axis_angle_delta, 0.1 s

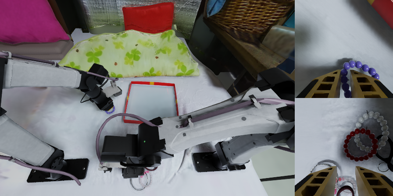R -1 49 49, -1 28 -96, 100 4 -1, 27. L 282 166 21, 18 -21 -96, -78 -62 -1, 11. Camera -86 4 542, 62 -6 -78, -6 -100 4

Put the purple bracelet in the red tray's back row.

right position: 0.0 0.0 0.0; gripper: 2.6
left position: 0.1 -0.1 3.0; rotation: -0.42 -0.91 0.00 3.3; gripper: 0.5
